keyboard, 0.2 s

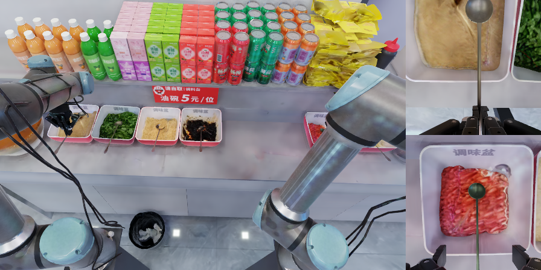R 621 898 625, 0 100 -8, 100 -1 -2, 88. L -546 885 599, 0 96 -29, 100 0 -2, 6. Camera 1052, 2 83 56, 100 -3 0

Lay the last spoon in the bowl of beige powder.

L> a8 f5 x6
